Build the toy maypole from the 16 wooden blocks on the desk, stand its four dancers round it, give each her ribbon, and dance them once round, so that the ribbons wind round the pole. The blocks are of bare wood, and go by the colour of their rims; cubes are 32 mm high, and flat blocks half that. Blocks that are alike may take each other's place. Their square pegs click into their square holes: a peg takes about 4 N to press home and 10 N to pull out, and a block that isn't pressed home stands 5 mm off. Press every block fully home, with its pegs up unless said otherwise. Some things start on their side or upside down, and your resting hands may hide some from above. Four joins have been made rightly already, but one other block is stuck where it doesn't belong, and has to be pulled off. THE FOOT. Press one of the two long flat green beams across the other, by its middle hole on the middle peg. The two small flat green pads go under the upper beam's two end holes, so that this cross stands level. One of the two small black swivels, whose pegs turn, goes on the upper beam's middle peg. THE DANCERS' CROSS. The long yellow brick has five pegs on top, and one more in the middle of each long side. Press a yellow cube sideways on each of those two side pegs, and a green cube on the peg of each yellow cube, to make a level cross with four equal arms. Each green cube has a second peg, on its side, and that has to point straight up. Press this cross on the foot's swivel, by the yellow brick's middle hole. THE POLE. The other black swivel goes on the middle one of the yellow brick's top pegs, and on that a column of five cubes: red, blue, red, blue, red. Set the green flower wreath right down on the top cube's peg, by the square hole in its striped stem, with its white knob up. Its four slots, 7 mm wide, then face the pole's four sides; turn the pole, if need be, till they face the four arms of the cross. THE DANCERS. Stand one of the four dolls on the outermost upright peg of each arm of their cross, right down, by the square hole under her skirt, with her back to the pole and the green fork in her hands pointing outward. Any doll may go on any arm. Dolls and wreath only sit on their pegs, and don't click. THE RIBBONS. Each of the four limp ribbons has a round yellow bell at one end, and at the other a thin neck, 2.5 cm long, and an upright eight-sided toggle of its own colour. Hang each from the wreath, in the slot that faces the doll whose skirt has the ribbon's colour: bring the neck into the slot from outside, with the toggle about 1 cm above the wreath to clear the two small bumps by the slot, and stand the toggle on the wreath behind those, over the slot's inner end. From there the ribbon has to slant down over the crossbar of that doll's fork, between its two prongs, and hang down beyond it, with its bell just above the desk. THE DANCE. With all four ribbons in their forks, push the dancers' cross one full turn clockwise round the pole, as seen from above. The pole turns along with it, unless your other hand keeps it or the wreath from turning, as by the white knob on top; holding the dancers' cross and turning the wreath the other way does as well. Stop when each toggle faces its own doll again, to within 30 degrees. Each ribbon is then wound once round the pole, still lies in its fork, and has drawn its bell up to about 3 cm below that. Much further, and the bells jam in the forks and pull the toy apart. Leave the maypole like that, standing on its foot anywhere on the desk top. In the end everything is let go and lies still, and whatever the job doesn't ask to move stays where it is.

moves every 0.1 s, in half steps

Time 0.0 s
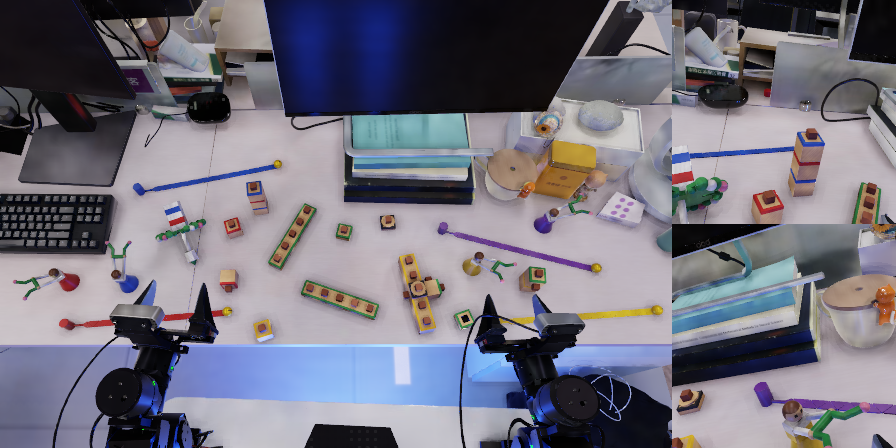C565 R565699306489510599596527508088 L426687309511504599598486489088

R495504501493494489500 L503504502485504503500
R491508504484490476500 L507508504472510504500
R484510504473480456492 L534528518452516514485
R478512506466472443492 L561550531437524521485
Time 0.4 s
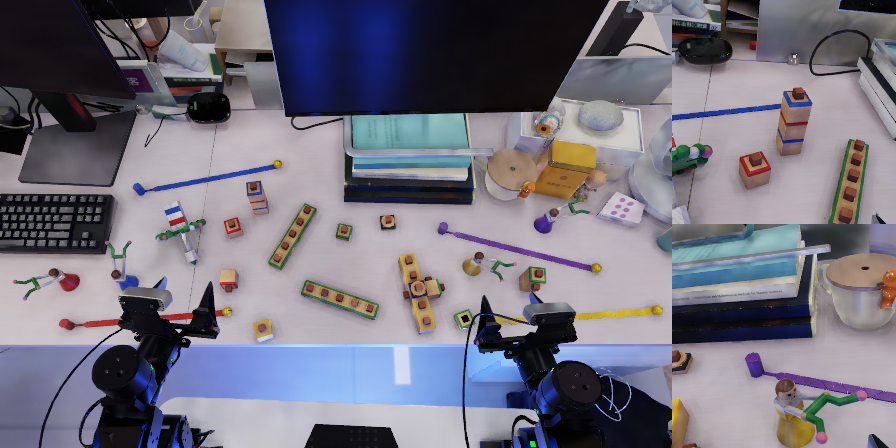C565 R563701307485526595599511513083 L431691311520528594598487483078

R476518505461468435490 L570564539431524527492
R476522505460468434494 L566562541433522530500
R480522502460470434495 L563560539436524534500
R483522502460470434500 L560556536438526535500
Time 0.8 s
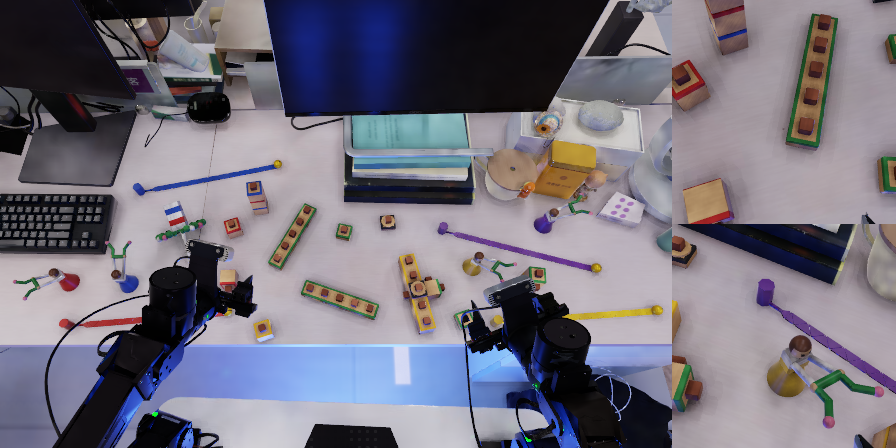C565 R558704308483557580591478535074 L445703319525570567595495470074

R483522502461466435500 L556554531439530536489
R485522503460464437500 L556554526438532538489
R484522500462458438500 L539542513455524529491
R485522498463454441500 L520528502470516519495
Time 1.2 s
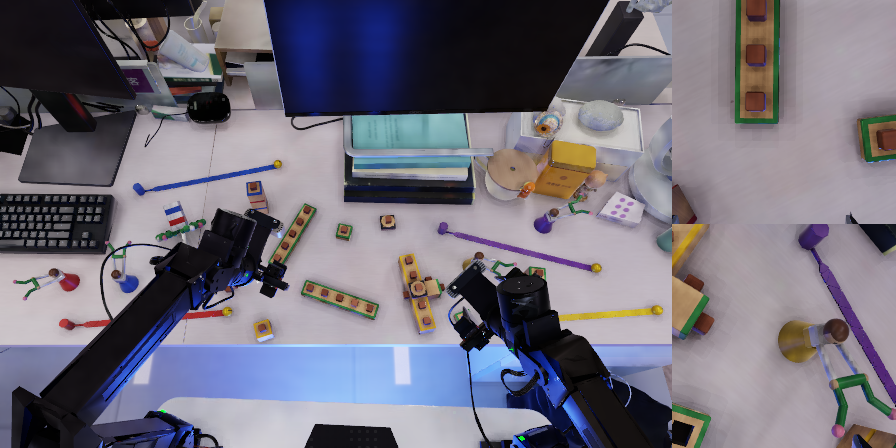C565 R554708309493580559566459563074 L456712325518592534589500454061

R485520498463450445494 L502510497487506511500
R485520498463448448494 L497502498494502506500
R483520497463446448488 L495500497
R484518495461446447491 L496500500
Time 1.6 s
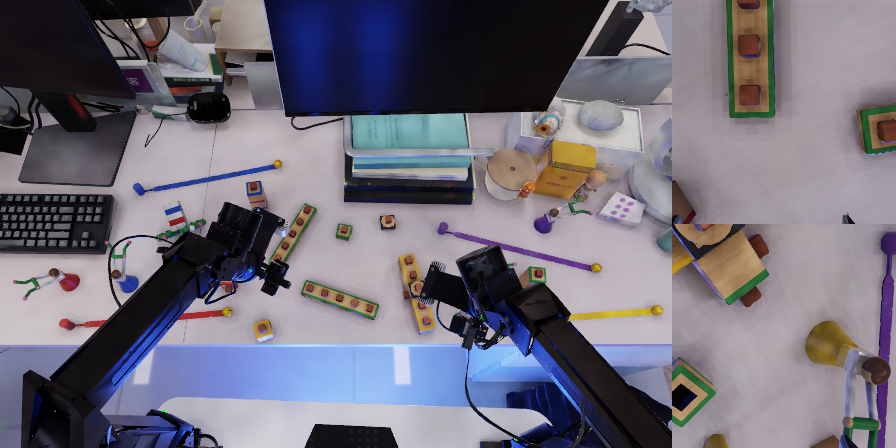C565 R550712311505592538526462589063 L456713325517594530588500453060

R487516495460446449495 L494500499
R491516495459444451500 L496500500
R495510492460442453500
R499506490459440455500
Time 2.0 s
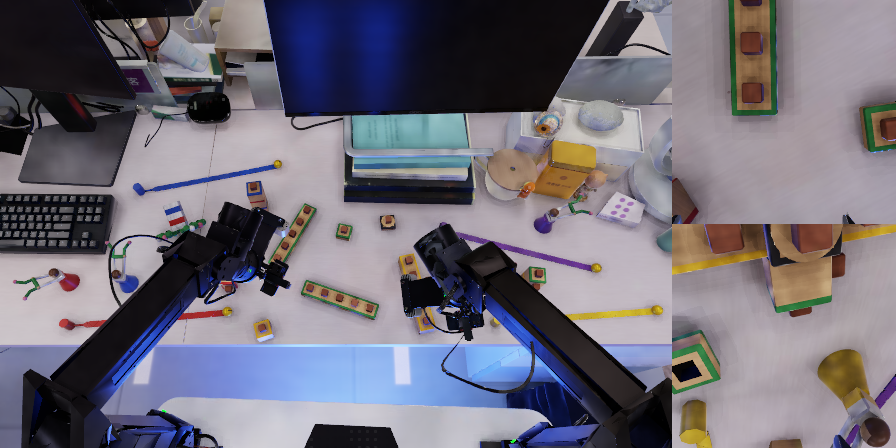C565 R547715312523595520484483597060 L456713325516594530588501452060

R504502489468454467500
R509500489475470479500
R511496490487486487500
R508496491492494493500
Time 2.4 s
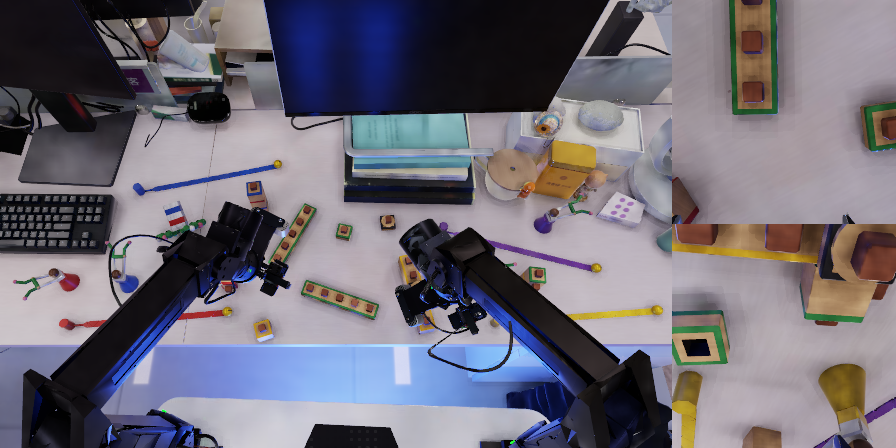C565 R547715312530594513467497594060 L455713325515594530588501452060

R505496491496496495500
R504498493
R504498493
R506498494
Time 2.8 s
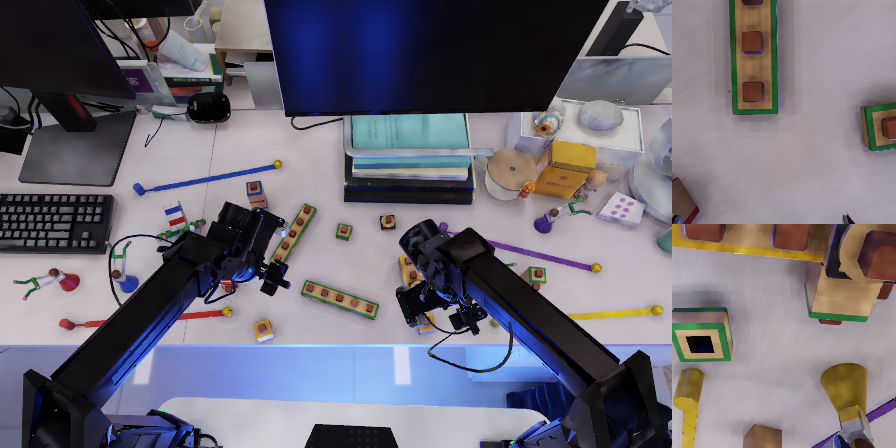C565 R547715311531594513466498594060 L455713325515594530588501452060

R503498495
hold
hold
hold
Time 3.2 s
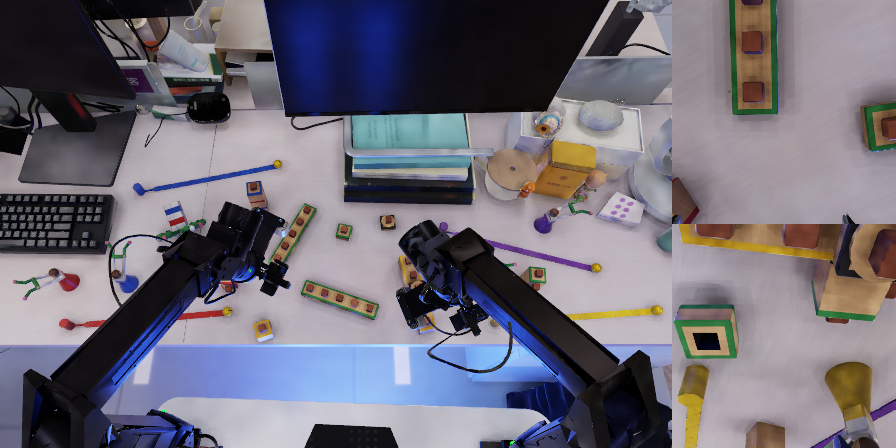C565 R547715311532594512465499594060 L455713325515594530588501452060

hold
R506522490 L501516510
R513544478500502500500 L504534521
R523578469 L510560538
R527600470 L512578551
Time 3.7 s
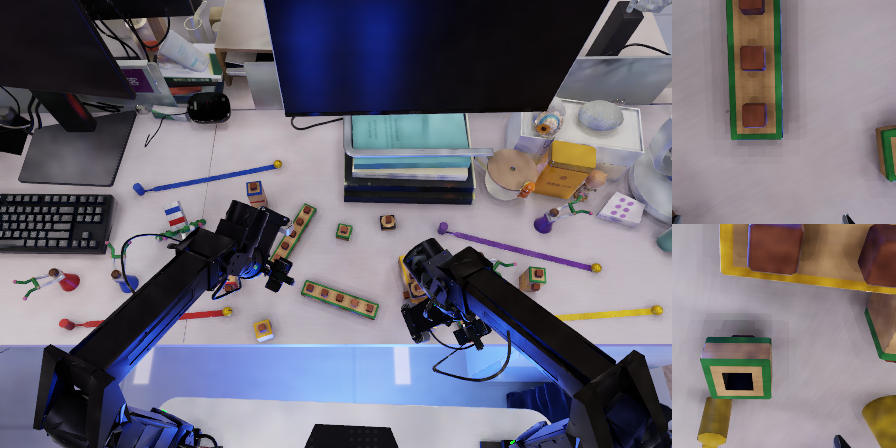C565 R551726305533594510465502594060 L456721329514595529588501452060

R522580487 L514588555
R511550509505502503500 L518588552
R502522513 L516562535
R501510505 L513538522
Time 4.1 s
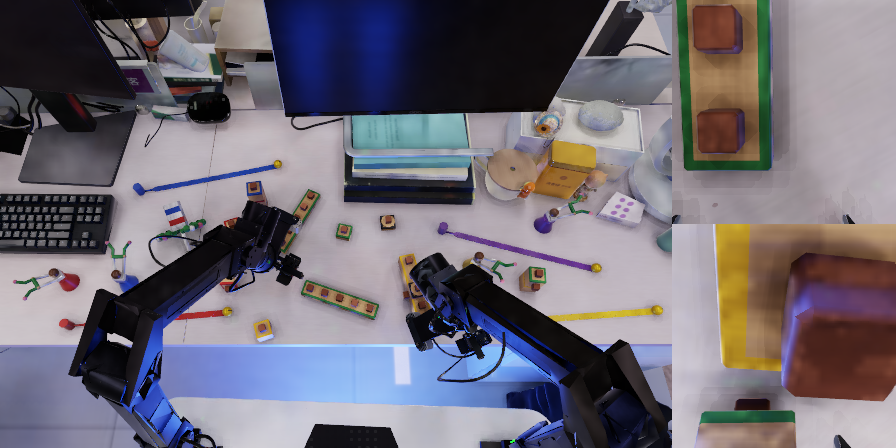C565 R553734304532594512467500594060 L459736337514595529588502452060

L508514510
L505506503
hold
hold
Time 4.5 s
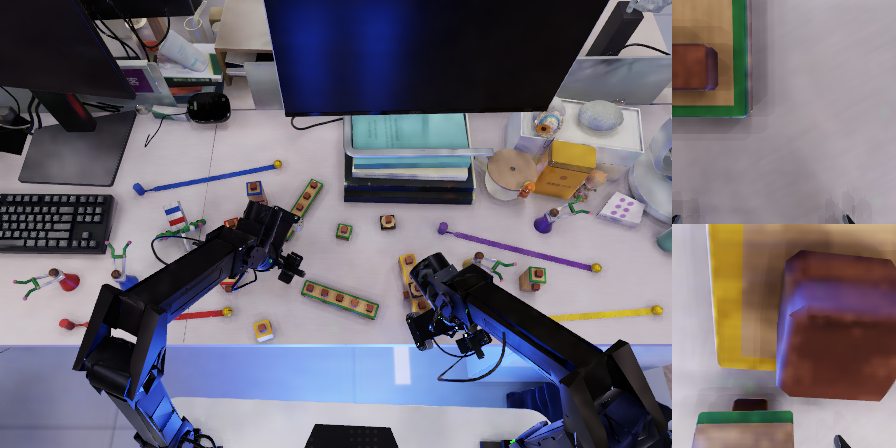C565 R554735305532594512467499594060 L459737338515594530588502452060

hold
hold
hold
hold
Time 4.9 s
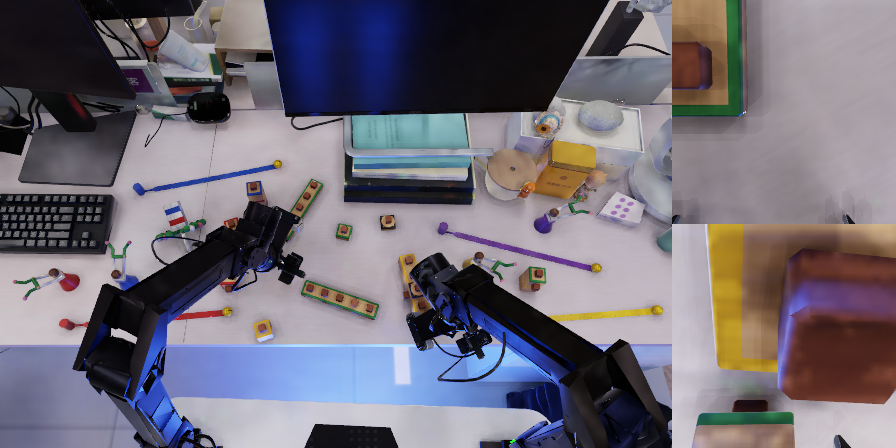C565 R554735305532594512467499594060 L459737338515594530588501452060

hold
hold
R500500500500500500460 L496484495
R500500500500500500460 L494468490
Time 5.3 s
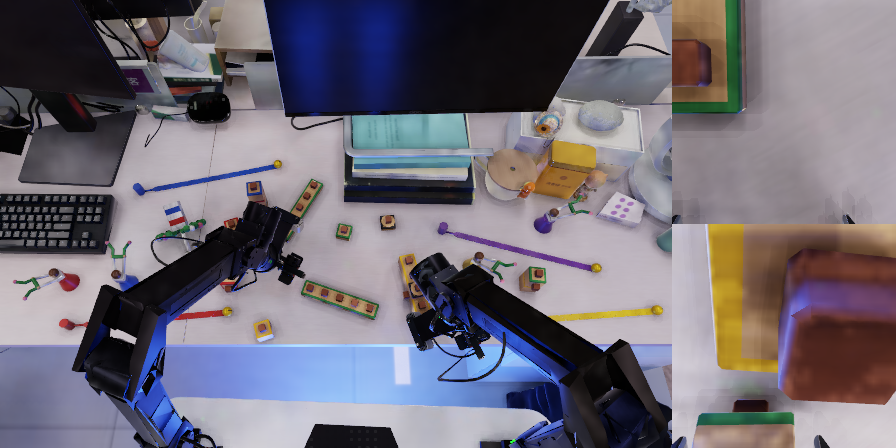C565 R554735305532594512467499594038 L459736337516594530588501452060

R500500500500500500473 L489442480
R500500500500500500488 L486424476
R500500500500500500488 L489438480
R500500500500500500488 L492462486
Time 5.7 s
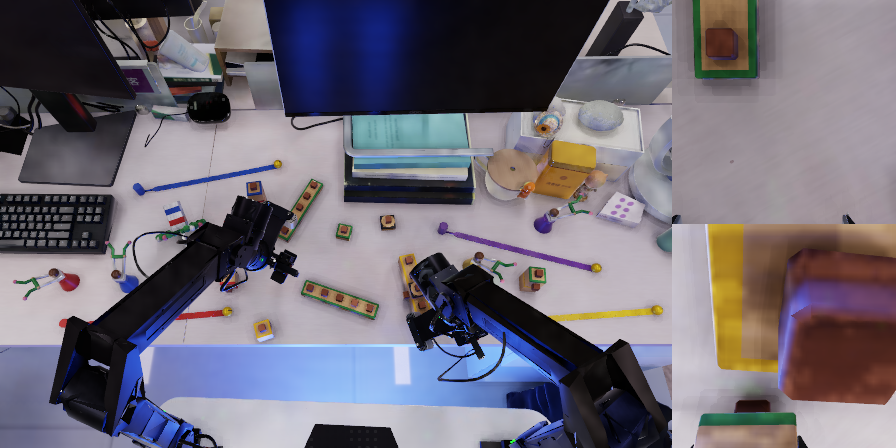C565 R554735305532594512467499594031 L457725334516594530588501452060

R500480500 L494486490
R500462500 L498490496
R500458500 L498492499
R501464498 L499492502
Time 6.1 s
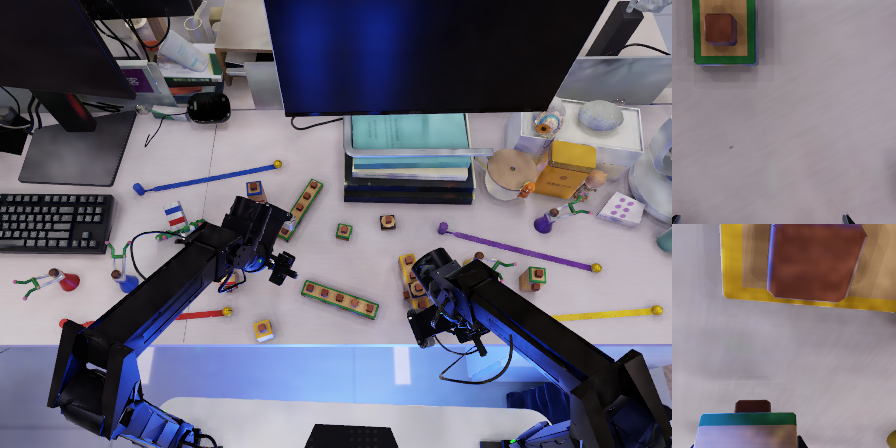C565 R554729305532594512467499594031 L457724333515594529588501452060

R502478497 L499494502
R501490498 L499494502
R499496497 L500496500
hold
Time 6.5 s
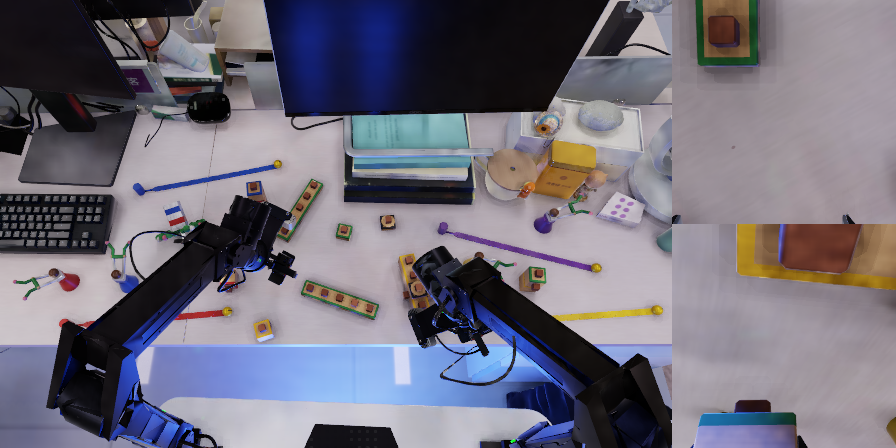C565 R554728305532594512467500594031 L457724333516594530588501452060

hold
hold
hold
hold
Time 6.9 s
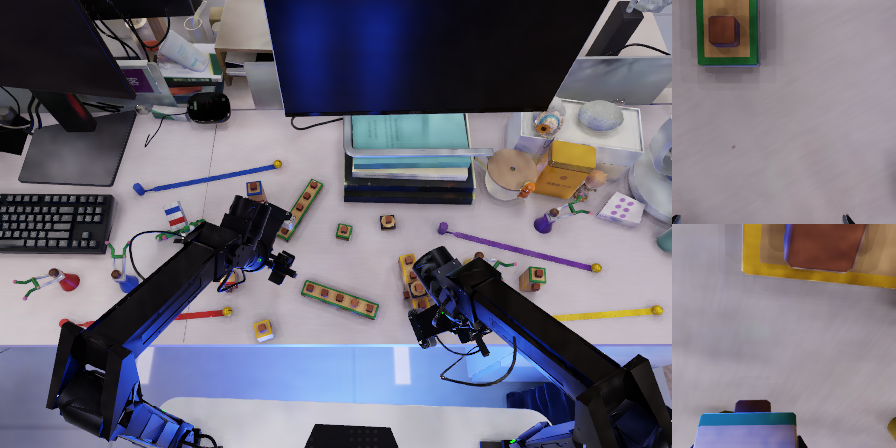C565 R554727304532594512466500594031 L457724333516594530588501452060

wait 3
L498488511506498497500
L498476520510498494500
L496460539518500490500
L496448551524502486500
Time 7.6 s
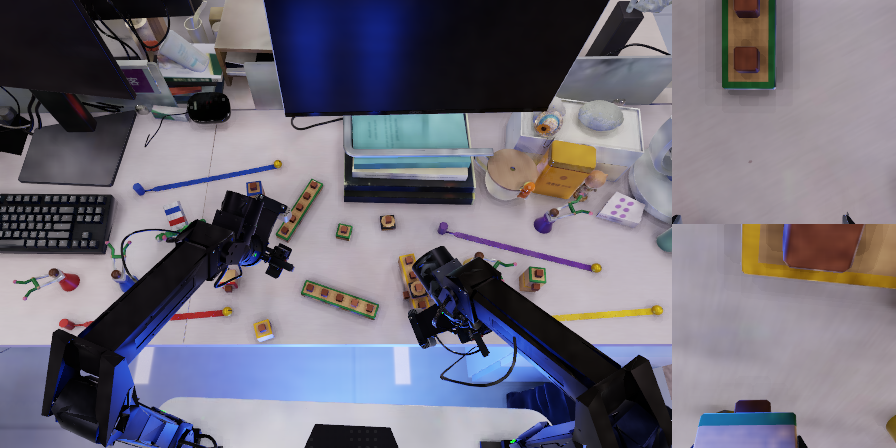C565 R554727304532594512466500594031 L456719337519591536588500453060

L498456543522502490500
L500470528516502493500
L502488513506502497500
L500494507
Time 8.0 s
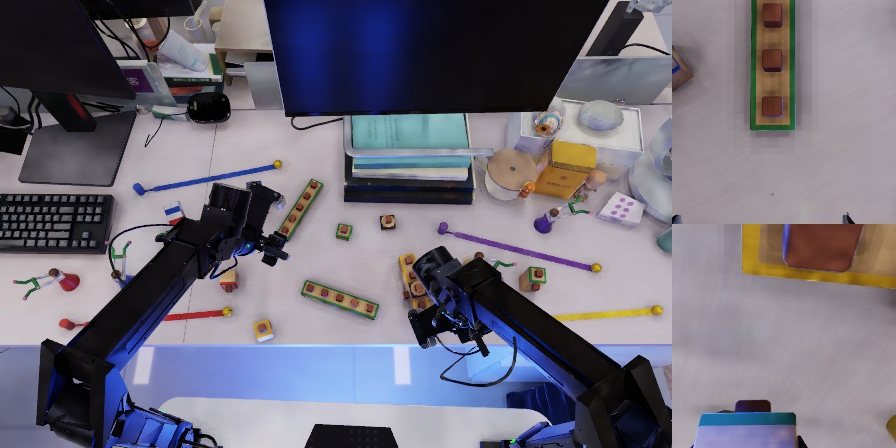C565 R554727304532594512466500594031 L456714342523587543588501452060

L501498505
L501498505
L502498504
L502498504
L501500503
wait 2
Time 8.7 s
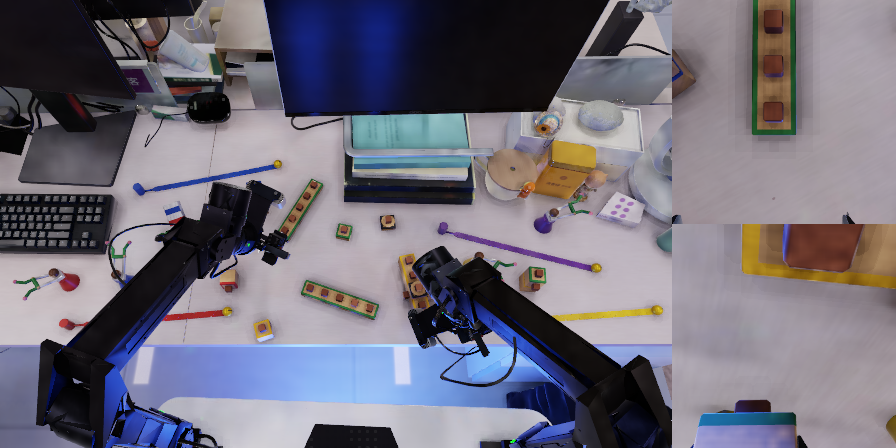C565 R554727304532594512466500594031 L456713342523587544588501452060

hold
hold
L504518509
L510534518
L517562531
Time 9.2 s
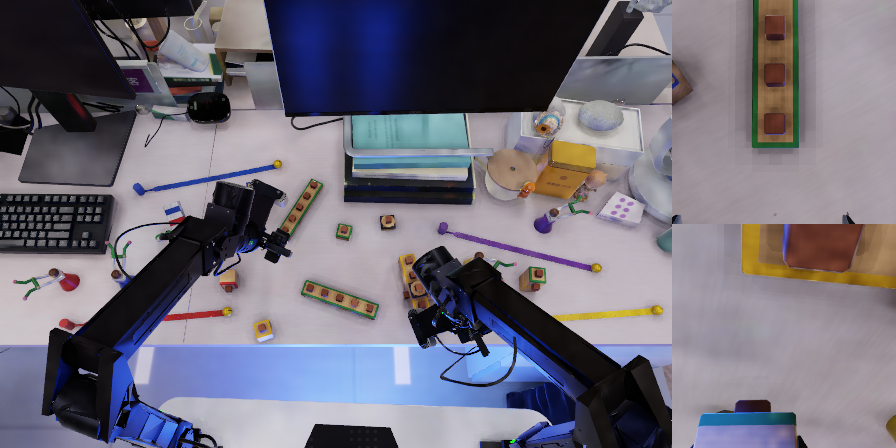C565 R554727304532594512466500594031 L457718345523587544588501452060

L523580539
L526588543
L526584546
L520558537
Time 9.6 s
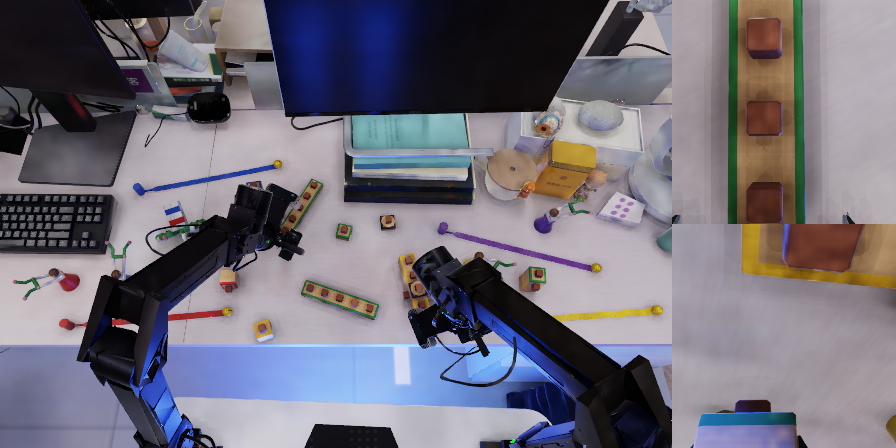C565 R554727304532594512466500594031 L461735352523588543588501452060

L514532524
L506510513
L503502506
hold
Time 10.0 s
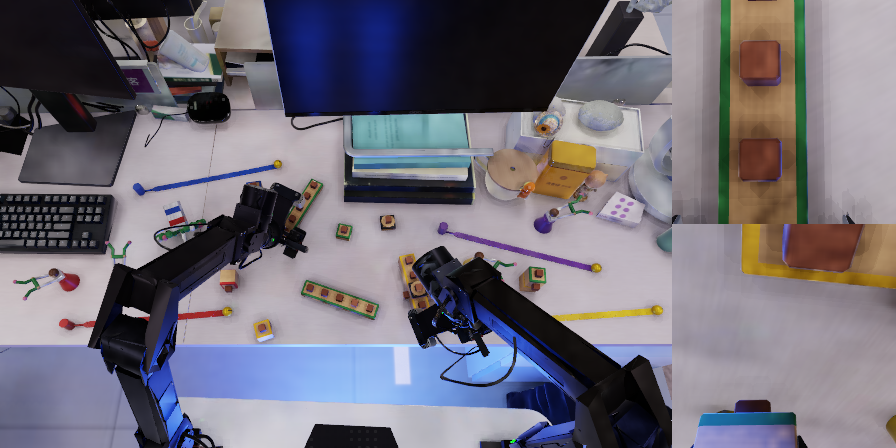C565 R554727304532594512466500594031 L462737355524587544588501452060

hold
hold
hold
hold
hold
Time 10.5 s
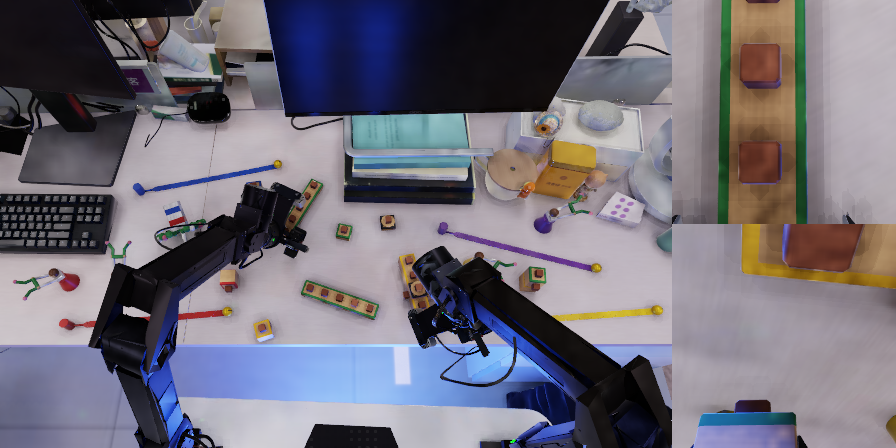C565 R554727304532594512466500594031 L462737355523587544588501452060

hold
L498502499500500500460
L498502499500500500460
L500500500500500500473
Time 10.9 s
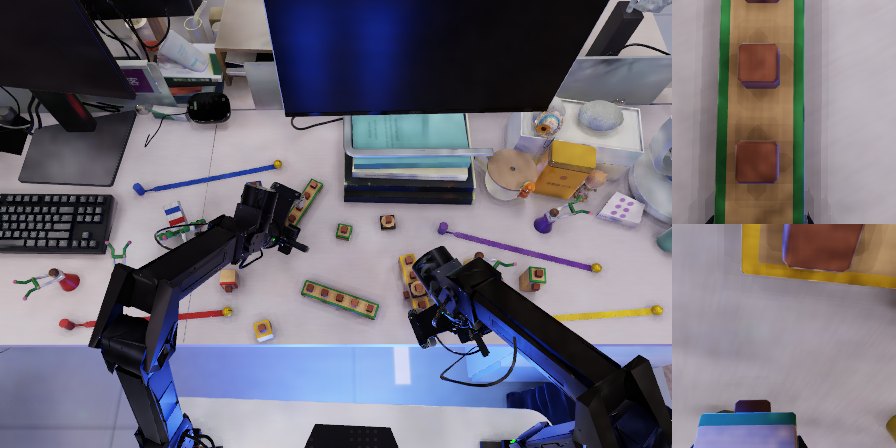C565 R554727304532594512466500594031 L462737355523587544588501452031

L501502498500500500488
L498502499500500500488
L498502499500500500488
L500474496500502500490
L500448493500504500490
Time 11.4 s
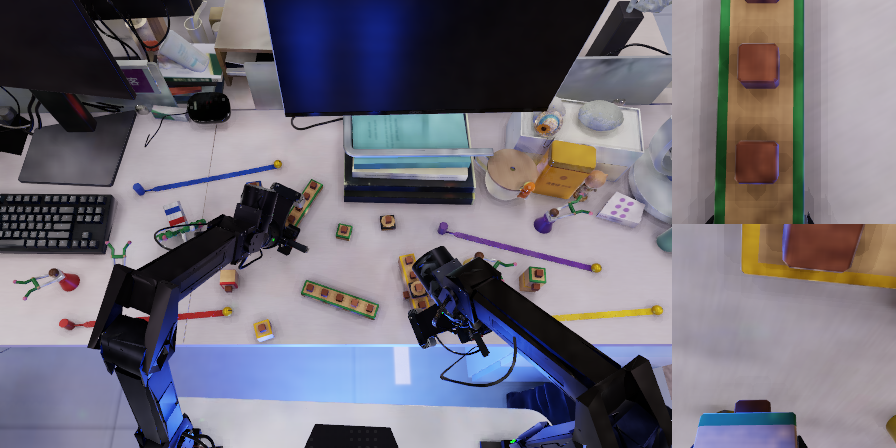C565 R554727304532594512466500594031 L462736354523587543588501452031

L502420457495528504490
L508402428493552508490
L518422418490570506490
L525448426490578506490
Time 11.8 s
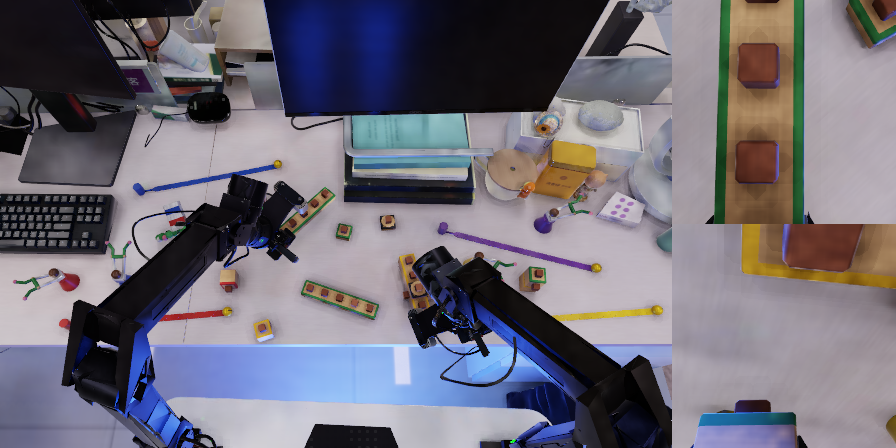C565 R554727304532594512466500594031 L464720344532589532569501427031

L536476442494582503490
L540486456496584500490
L551498472498584496490
L555506477498584496490
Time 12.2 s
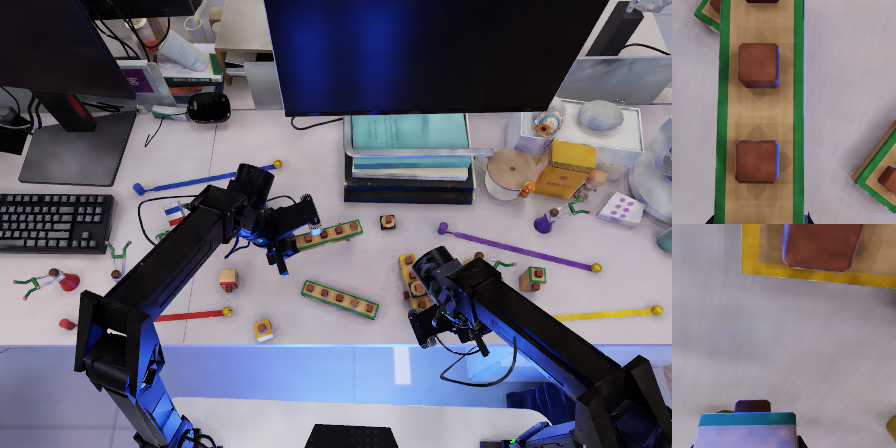C565 R554727304532594512466500594031 L471719338542590510525500403031

L572520500501582491490
L582532518501582487490
L566528518501562487490
L545516506500540488490
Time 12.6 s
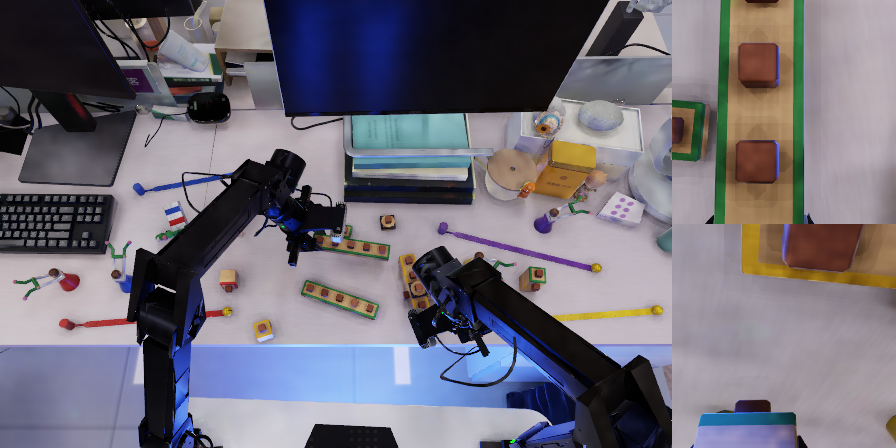C565 R554727304532594512466500594031 L484725342546588492482500402031

L524498498501520491490
L512494495499510495490
L507492492496504495490
L505492491496502495490
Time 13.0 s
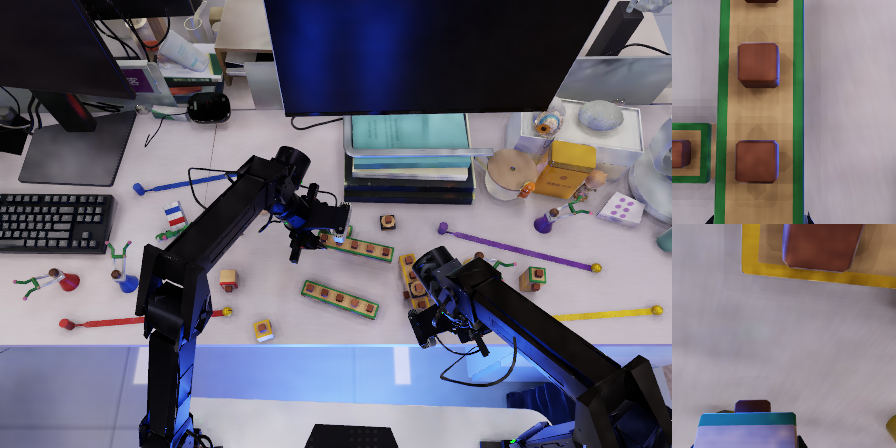C565 R554727304532594512466500594031 L485726343547588491477502403031

L506494490496502495490
L505494491496502495490
L504494493
L503496495
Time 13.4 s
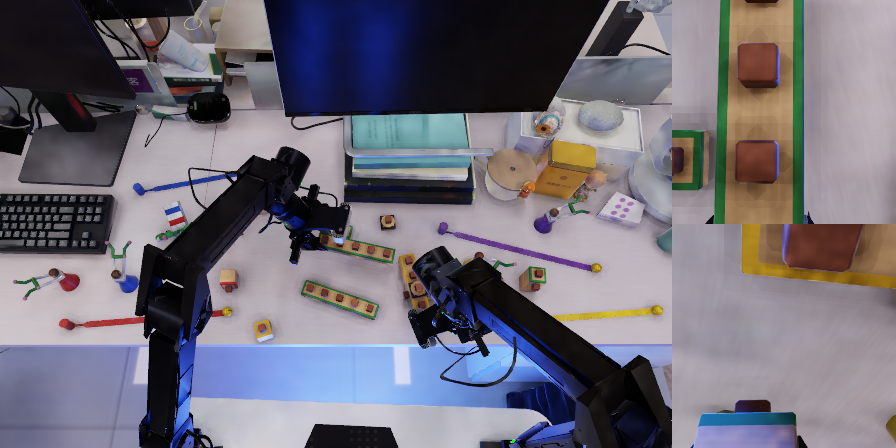C565 R554727304532594512466500594031 L486725342548587489476500403031

hold
hold
hold
L512500514
L525500529
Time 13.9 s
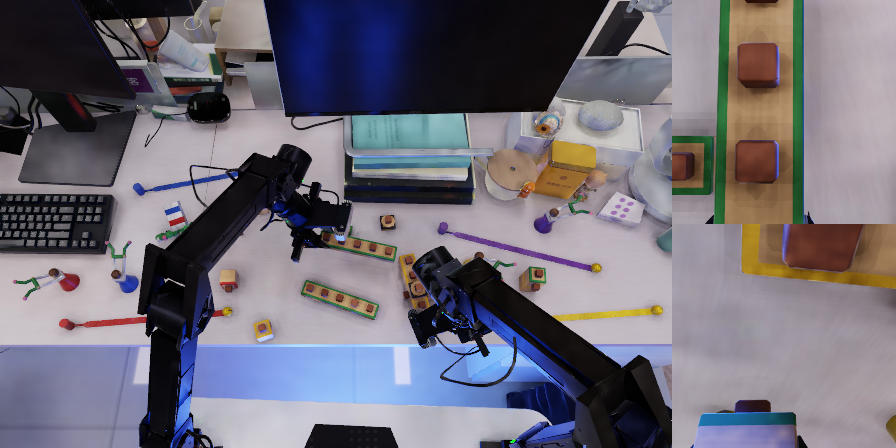C565 R554727304532594512466500594031 L488724344549587489476502403031

L544510547
L553516559
L536524537
L511530509
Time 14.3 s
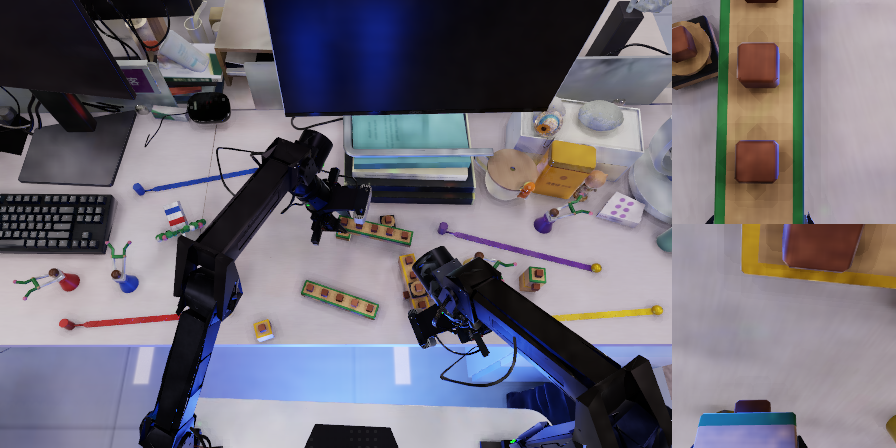C565 R554727304532594512466500594031 L496728353549586489475501403031

L498518499
L498508503
L498506503
L498506503
L498506503
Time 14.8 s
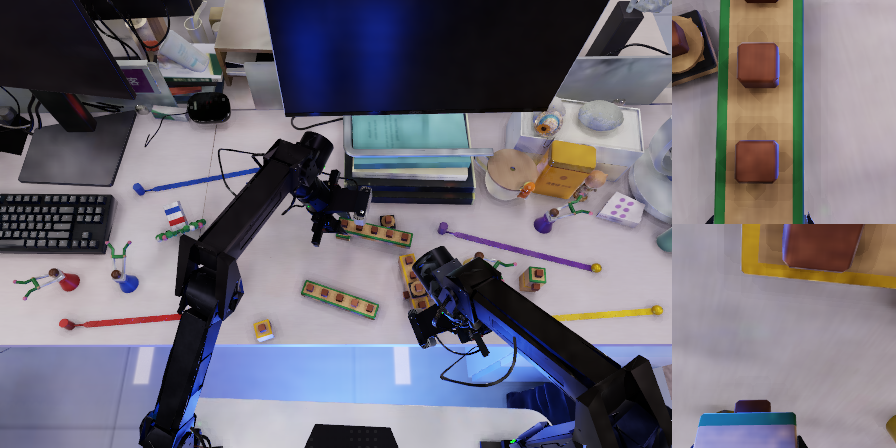C565 R554727304532594512466500594031 L496729353549587488475501403031

L498504503
L499504502
L499502502
hold
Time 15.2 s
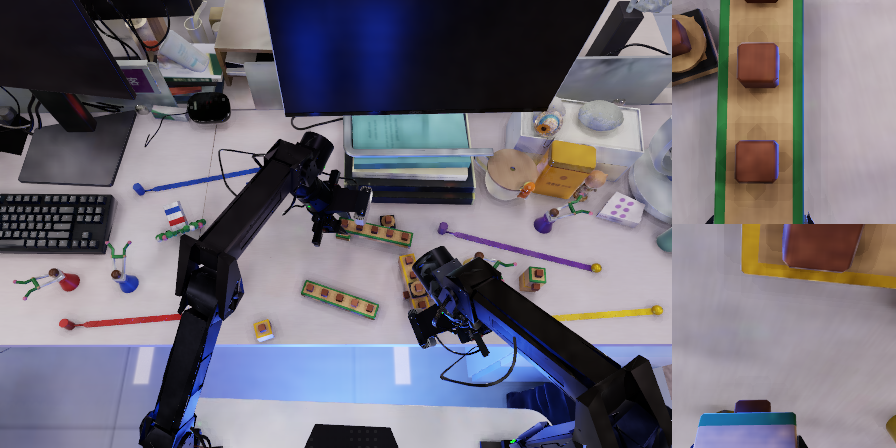C565 R554727304532594512466500594031 L496729353549586488475501403031

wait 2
L497504501
L495506504
L496504502
L497502501
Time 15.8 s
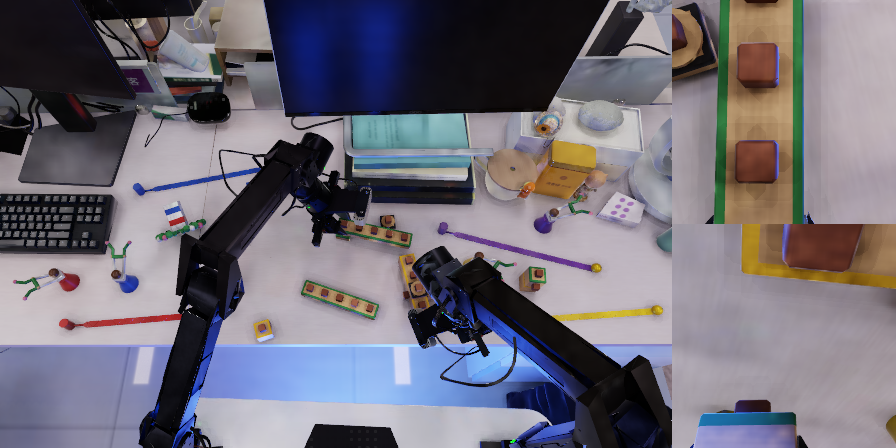C565 R554727304532594512466500594031 L496730353548587488476500403031

L499508502
L499514502
L499510502
L499504502
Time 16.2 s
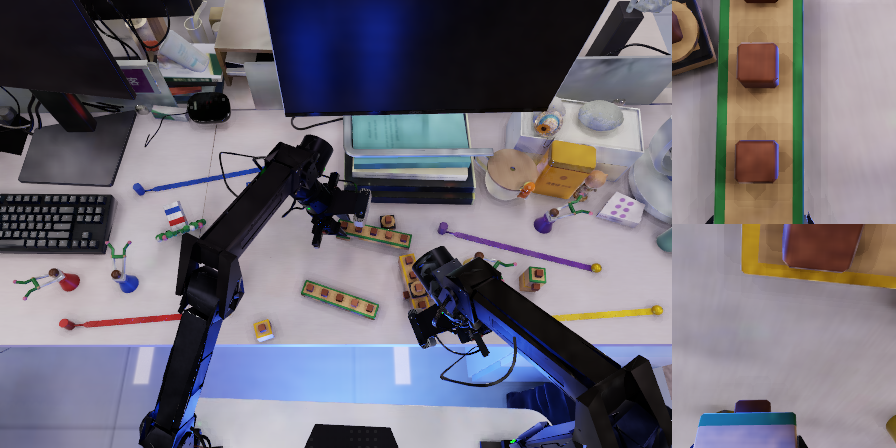C565 R554727304532594512466500594031 L496732353549587488476500403031

L496510500501498503490
L494518499
L493514500
L491516499499500506490
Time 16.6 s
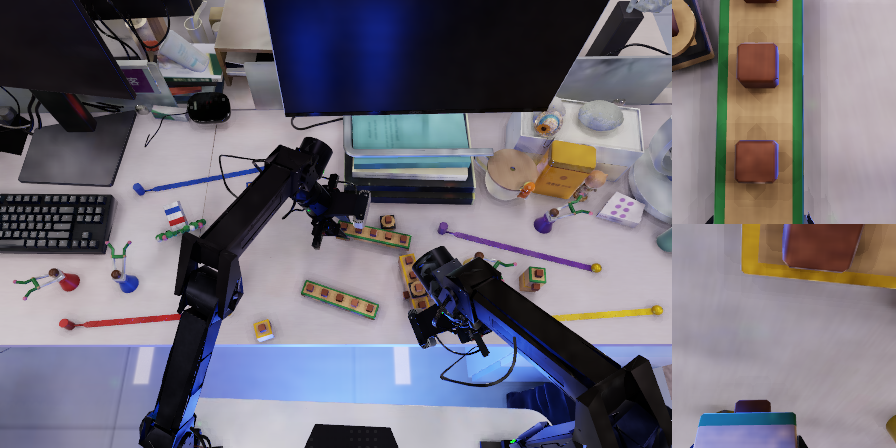C565 R554727304532594512466500594031 L496733353549586488476500403031

L489518498498500508490
L488520497499500509490
L485526498498498511490
L483530497497498512490
L480534498497498512490
L481534496497498512490
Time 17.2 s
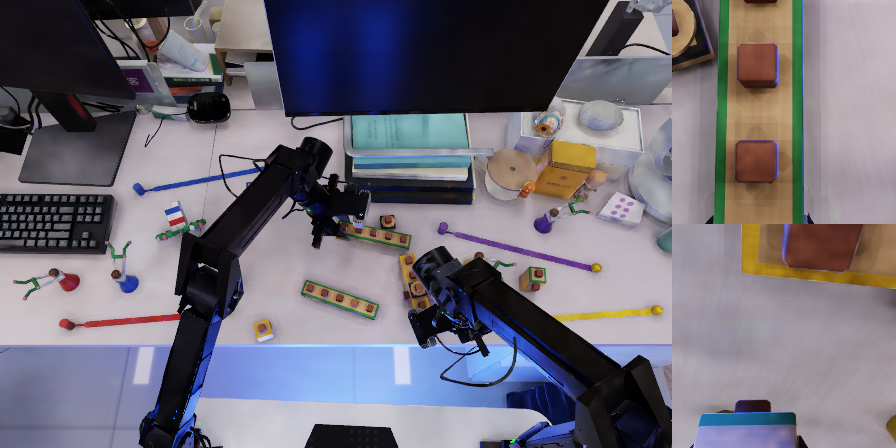C565 R554727304532594512466500594031 L496733353549586488476500403031

L483532497497498512490
L483532497497498512490
L480532498497498512490
L480532498497498512490
L483532497497498512490
L483532497497498512490
L483532497497500512490
L488506497498500511490
L492480498500500507490
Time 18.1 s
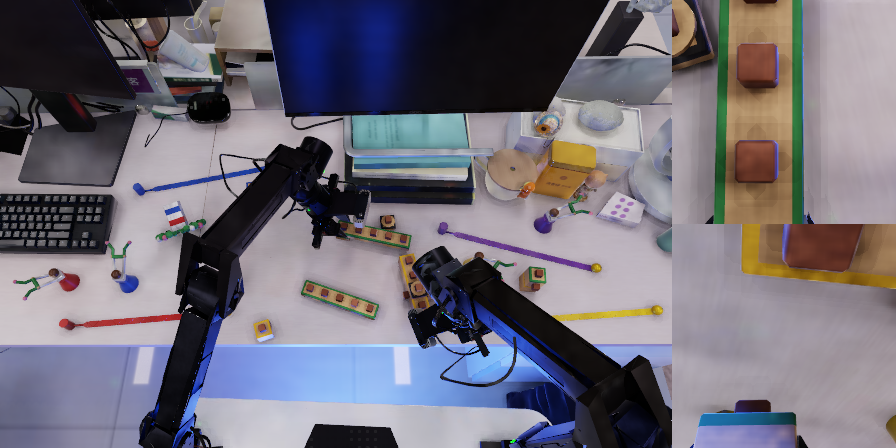C565 R554727304532594512466500594031 L495733353548587488476500403031

L466448499504500505490
L448416502506502497490
L410418503513504498490
L384440499513506501490
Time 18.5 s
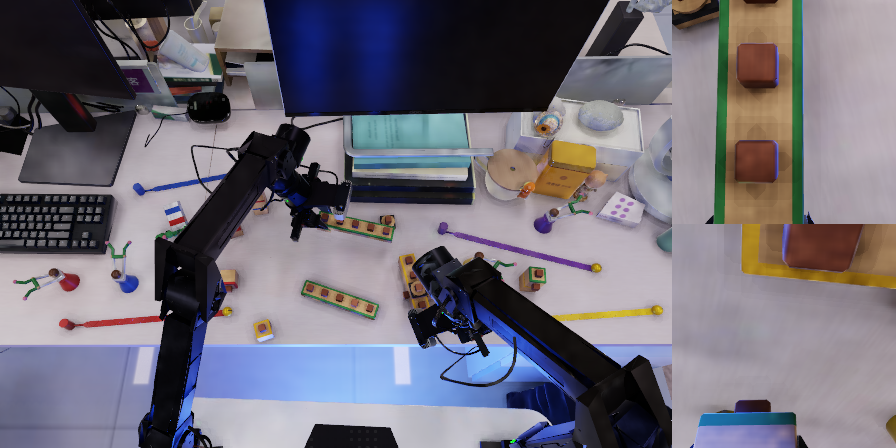C565 R554727304532594512466500594031 L483722353547588492476504403031

L374474486509508505490
L371492479507508509490
L374506470506510510490
L376512466504512509490
